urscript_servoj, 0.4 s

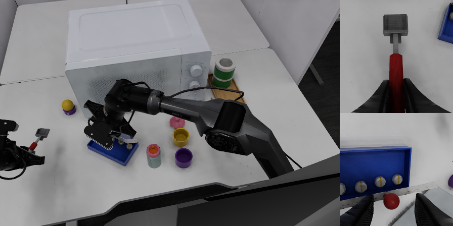R joints 54 130 -116 -4 56 -86, 327 143 122, 25 32 -91, 56 73 41, 43. L joints 26 71 -35 -35 41 70, 264 353 150, 51 -16 -84, -30 -95 -1, 14. Camera -142 37 796, 58 -12 -80, -19 -98 0
servoj([0.9498, 2.2738, -2.0322, -0.0757, 0.9776, -1.5073]) # right
rq_move(145) # right
servoj([0.4613, 1.2395, -0.6159, -0.6167, 0.7206, 1.2277]) # left
rq_move(220) # left

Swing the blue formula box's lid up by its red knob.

servoj([0.9991, 2.3151, -2.0721, -0.0949, 0.9945, -1.4532]) # right
rq_move(143) # right
rq_move(255) # left
